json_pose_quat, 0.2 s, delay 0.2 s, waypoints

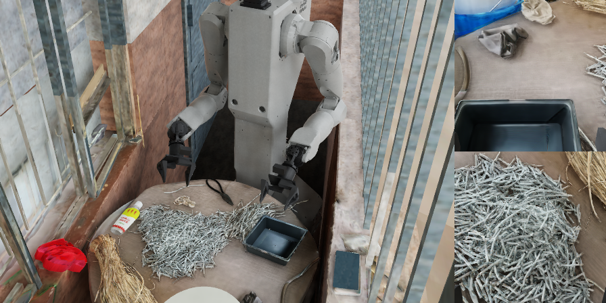R 482 -126 156, 74 43 -51, 64 -69 35, 89. L 440 253 169, 92 1 -39, 0 -100 -3, 89. Camera 1737 765 1336, -73 -39 -56, -47 88 0
{"right": {"position": [0.482, -0.126, 0.156], "rotation": [0.028, -0.773, -0.394, -0.496], "gripper": 0.089}, "left": {"position": [0.440, 0.253, 0.169], "rotation": [0.011, -0.833, 0.006, -0.553], "gripper": 0.089}}

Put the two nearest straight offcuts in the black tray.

{"right": {"position": [0.476, -0.125, 0.105], "rotation": [-0.003, -0.735, -0.589, -0.336]}, "left": {"position": [0.438, 0.253, 0.167]}}
